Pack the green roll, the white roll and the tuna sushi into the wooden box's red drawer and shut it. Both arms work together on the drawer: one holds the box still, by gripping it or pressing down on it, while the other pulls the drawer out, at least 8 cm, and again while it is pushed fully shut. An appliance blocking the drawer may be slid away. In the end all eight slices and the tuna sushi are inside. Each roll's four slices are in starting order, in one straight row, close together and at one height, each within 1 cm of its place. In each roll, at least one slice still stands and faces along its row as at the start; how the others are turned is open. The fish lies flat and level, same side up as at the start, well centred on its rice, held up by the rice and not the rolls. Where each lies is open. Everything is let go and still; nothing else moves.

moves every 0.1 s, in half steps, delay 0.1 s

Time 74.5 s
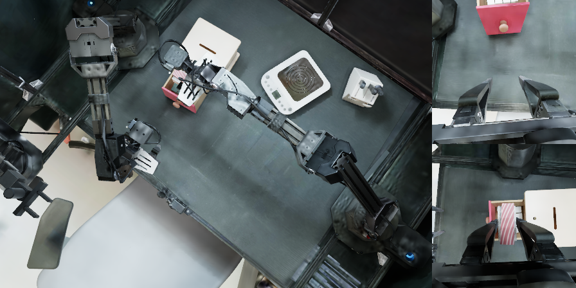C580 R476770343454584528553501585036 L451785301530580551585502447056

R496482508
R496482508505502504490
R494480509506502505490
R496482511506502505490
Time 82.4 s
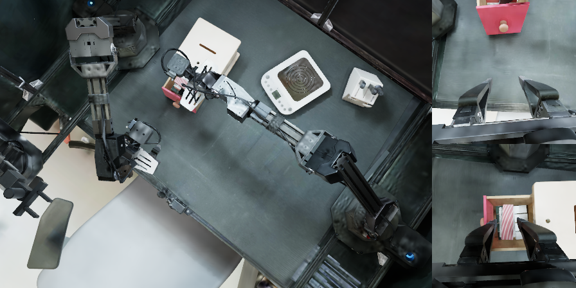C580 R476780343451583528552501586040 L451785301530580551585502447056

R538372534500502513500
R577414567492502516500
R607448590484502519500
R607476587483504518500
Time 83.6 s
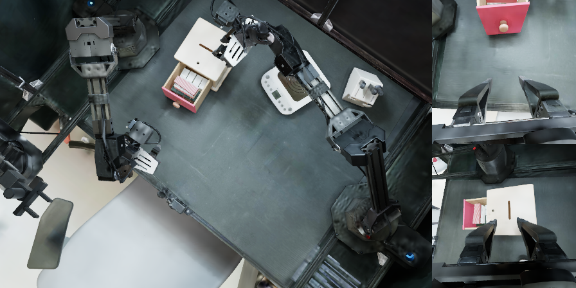C580 R500763365438576519551520584040 L451785301530580551585502447056

R508498497
R504500495
R504500495
R504500495
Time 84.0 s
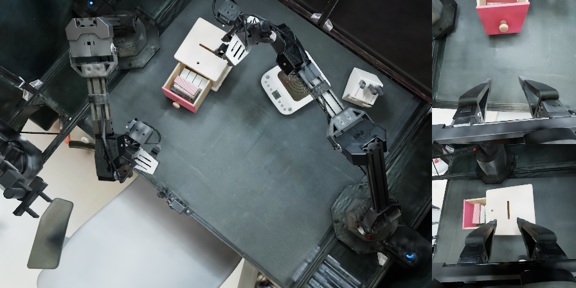C580 R501762365437575519550521584040 L451785301530580551585502447056

R504500495
R504500495
R504500495
R504498495
R503496498
R502494499
R503492500
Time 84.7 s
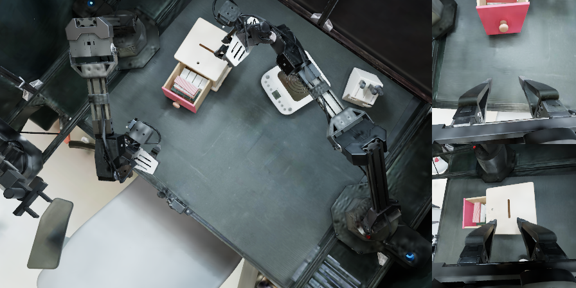C580 R501763365437576518550522584040 L451785301530580551585502447056

R503492500
R503492500
R502492499
R502490499
R500492500
R500494500
R500494500
R500494500
R500494500
R500494500
hold
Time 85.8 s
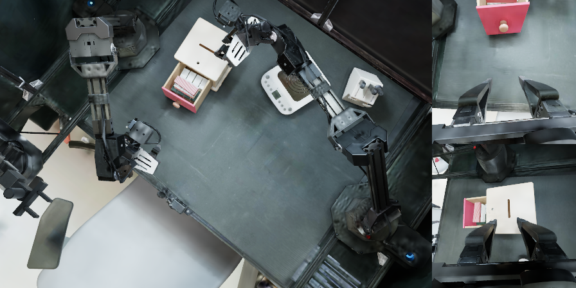C580 R502763365437576518550522584040 L451785301530580551585502447056

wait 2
R500522500
R500546500
R502552499502502499500 L516506521
R502550499 L530512543
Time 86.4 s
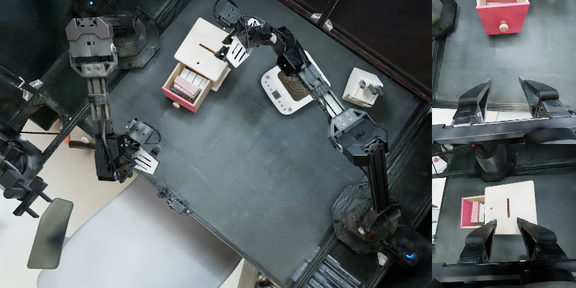C580 R502766365437575519550521584040 L451785302530580551585502447056

R499542496 L544514562498500501500
R498536494 L554516572
R498536494 L558520574
R498534494 L555520574497500500500
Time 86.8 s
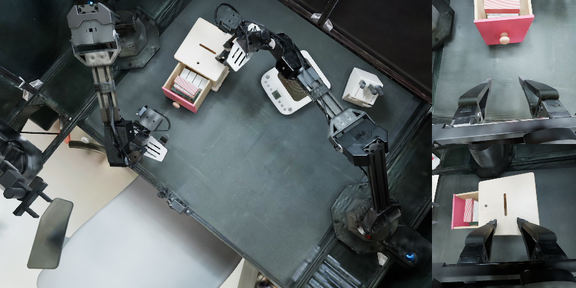C580 R502773365437575520551521583040 L457788312530581551585502447056

R500538493 L552520573497498500500
R500540493 L549518573
R501538494 L543514565
R501536492495498496500 L536510555
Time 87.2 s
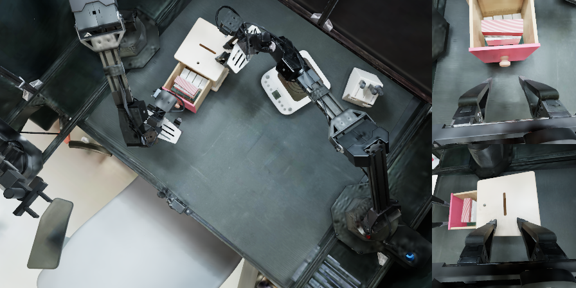C580 R502774365436574522551520584040 L466791324529582550585501448056

R501538492494498495500 L530506550503498500500
R502538493494498495500 L529502548
R502538493494498495500 L529502553
R502538493494500495500 L532502556
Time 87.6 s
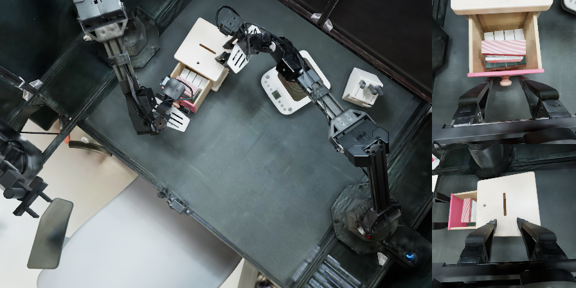C580 R502774365436574522551520584040 L471792332529582550586502449056

R502538493494500495500 L538502564500502500500
R502538493494498495500 L541504569
R502538493494498495500 L537504567
R502538493494498495500 L534504559
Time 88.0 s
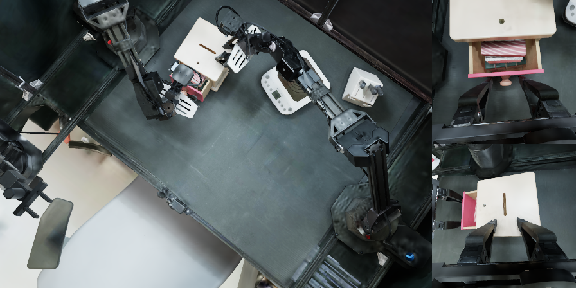C580 R502774365436574522551520584040 L477792342529582549586501448056

R502538493494500495500 L527504550
R502538493494500495500 L522504543
R502538493494498495500 L516504535
R502538493494498495500 L516504531
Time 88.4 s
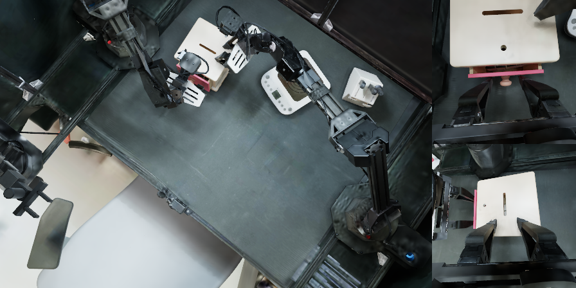C580 R502774365436574522551520584040 L481792349529582549586501448056

R501538492494498495500 L511504524
R502538493494500495500 L508504521
R502538493494500495500 L506504515
R502538493494498495500 L504504512
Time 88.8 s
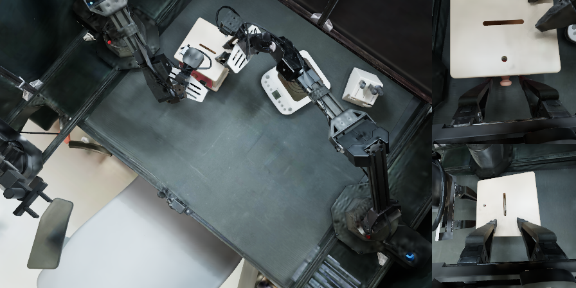C580 R502774365436574522551520584040 L483791352529582549586500448056

R502538493494498495500 L502506509
R502538493494498495500 L499506508
R502538493494500495500 L500504507
R502538493494500495500 L499504508
R502538493494498495500 L499504508
R502538493494498495500 L499506508
R502538493494498495500 L500504507
R502538493494500495500 L500504507
R502536493495500496500 L500504507
R502538493494498495500 L500504507
R502536493494498495500 L500504507
R501538492494498495500 L500504507
R501536492494498495500 L499504506
R501536492494498495500 L500504503
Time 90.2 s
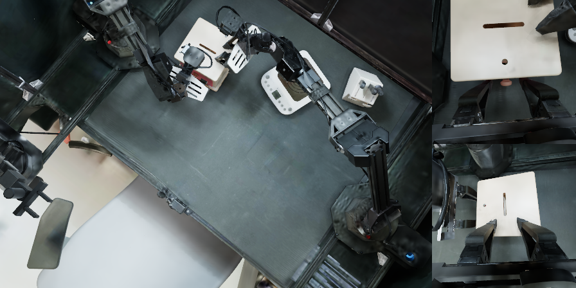C580 R502774365436573522551520584040 L484792353529582549585501448056

R501536492494498495500 L500504503
R501536492494498495500
R501536492494498495500
R501536492494498495500
R501536492494498495500
R501536492494498495500
R501536492494498495500
R501536492494498495500
R501536492494498495500
R501542492494498495500
R501546492494498495500
R501550492494498495500
R501554492494500495500
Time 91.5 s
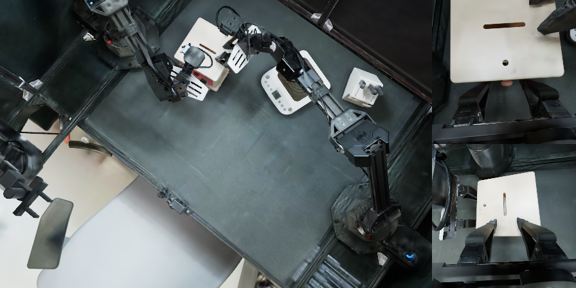C580 R502774365436573522551520584040 L484792354529582550585502448056

R501554492494500495500
R503554490492498493500
R504554489492498493500
R504554489492498493500
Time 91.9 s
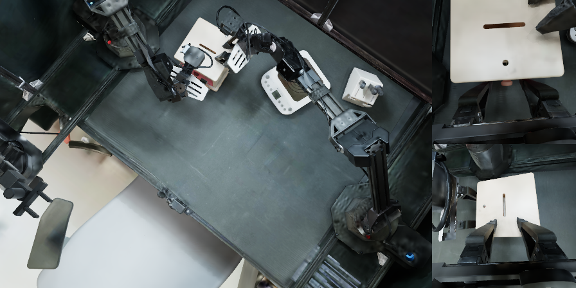C580 R502774366435573522551520584039 L484792354529582550585502448056

R503554490492498493500
R504554489492498493500
R504554489492498493500
R504556489491498492500
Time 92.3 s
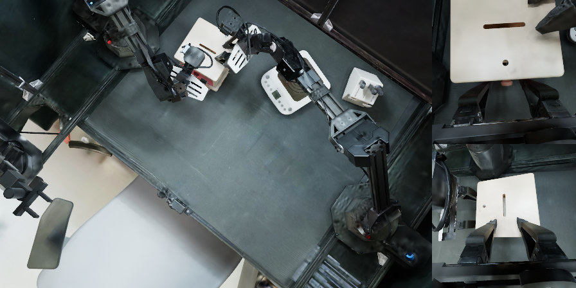C580 R502774366435572523551519584039 L484792354529582550585502448056

R504556489490498493500 L502500503
R504554489491498492500 L505500506
R504554489492498493500 L505500506
R504552489492498493500 L504498505
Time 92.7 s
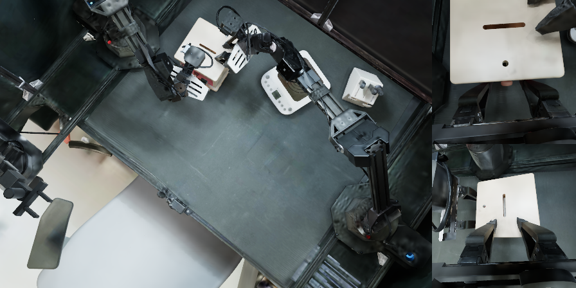C580 R502774366435572523551519584039 L484792354529582550585502448056

R504556489491498492500 L502498506
R504554489490498493500 L504498505
R504554489491498492500 L502498506
R503554488491498492500 L504498505
R503554488491498492500 L502498506
R503554488491498492500 L502498506
R504554489491498492500 L502498506
R504554489491498492500 L502498506
R503554488491498492500 L504496505
R504554489491500492500 L504496505
R504554489491498492500 L504498505
R504552489491500494500 L504498505
R504552489491500494500 L504498505
R504554489491498492500 L504498505
R503554488491498492500 L504498505
R503554488491498492500 L504498505
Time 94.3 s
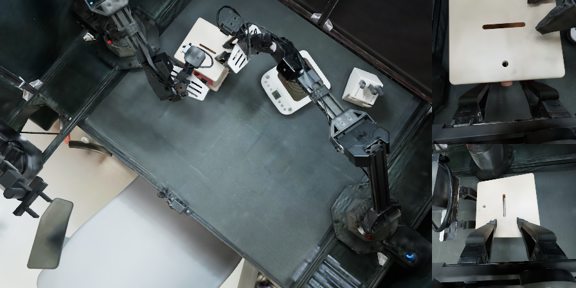C580 R502774366435572523551520584039 L484792354529582549585502448056

R503554488491498492500 L491490484
R503554488491498492500 L478482464500502500500
R503520488491498492500 L463462438
R503486488491498492500 L452450416497506500500
R513444478492498493500 L457448422
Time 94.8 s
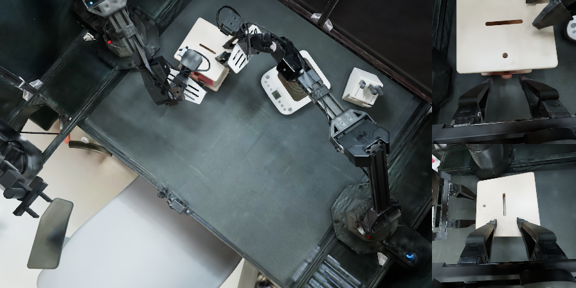C580 R503774365436574521551520584039 L481788349529581551585503447056

R520404473 L466450438497500500500
R523400470 L478458457
R525422474 L482466466496496498500
R522460479 L484476472
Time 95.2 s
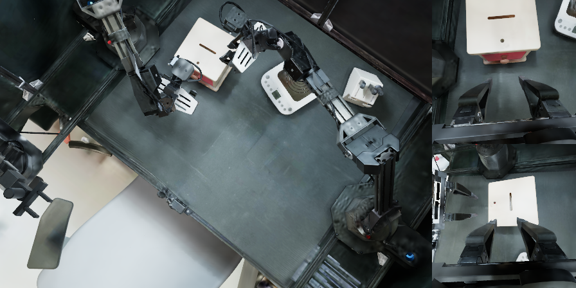C580 R506760360437575519550521584039 L476781342529581551585503447056

R518484484 L486482475
R512496489 L489486478
R508498491 L489486478497500500500
R506504495 L490488480
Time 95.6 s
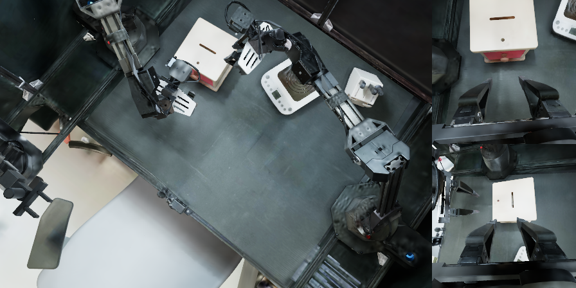C580 R509755357437575519550520584039 L475778340528581552586503448056

R504506495 L490492483
R502510499 L491496484
R502510499 L492496483
R500508500 L494496485
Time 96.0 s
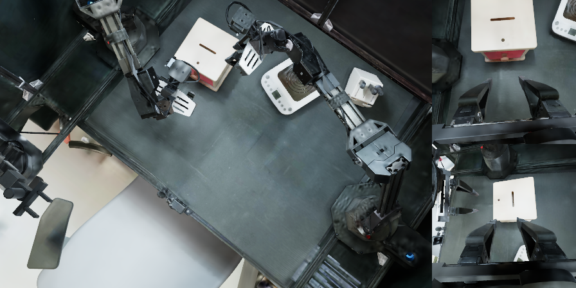C580 R509755357437575519550521584039 L475777340528581552586503449056

R500510500 L492498486
R500510500 L494498489
R500510500 L494498489
R500510500 L496498491
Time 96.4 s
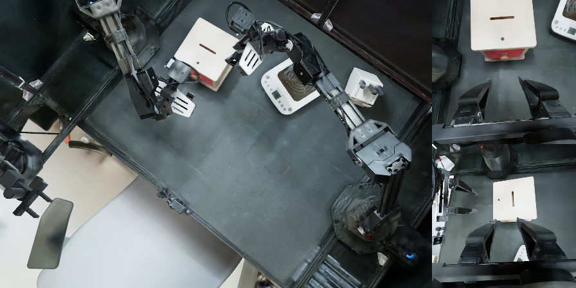C580 R509755357437575519550521584039 L475777339528581551586503448056

R500508500 L496498491
R500508500 L496498491
R500508500 L496498491
R500506500 L496498491
R500506500 L497498492
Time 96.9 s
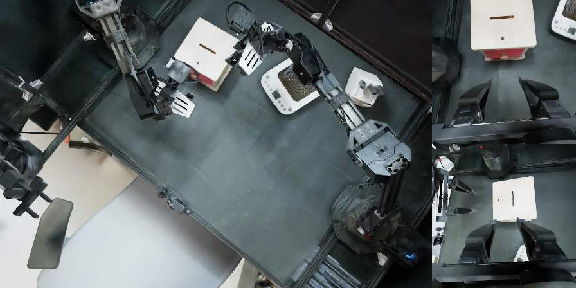C580 R509755357437575519550521584039 L475777339528581551586503448056

R500508500 L498498494
R500506500
R500506500
R500506500
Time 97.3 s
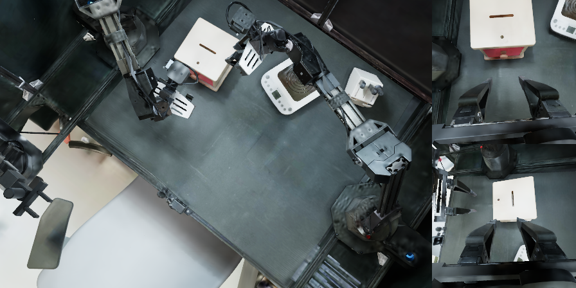C580 R509755357437575519551521584039 L474777338529581550585502448056

R500506500
R500506500
R500506500
R500506500
R500506500
R500506500
R500504500
R500504500
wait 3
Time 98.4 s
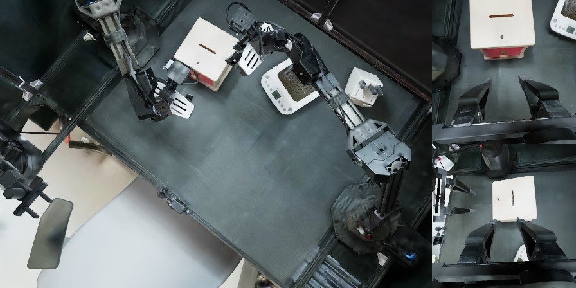C580 R509756357437576519551521584039 L474777338529581550585502448056

hold
hold
hold
hold
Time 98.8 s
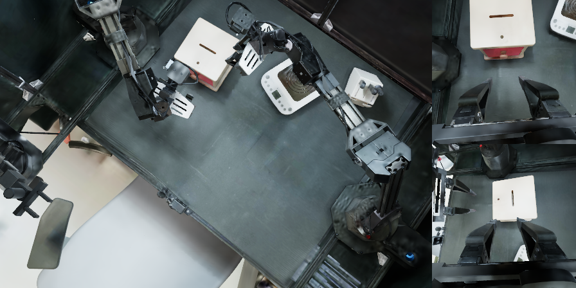C580 R509756357437576519551521584039 L474777338529581550585502448056

hold
hold
hold
hold
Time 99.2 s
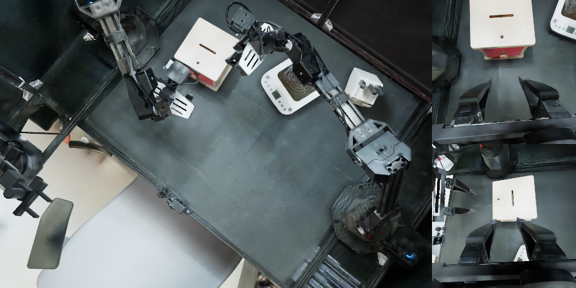C580 R509756357437576519551521584039 L474777338529581550585502448056

hold
hold
hold
hold
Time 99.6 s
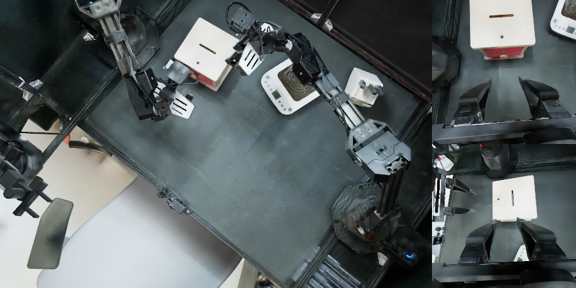C580 R509756357437576519551521584039 L474777338529581550585502448056

done
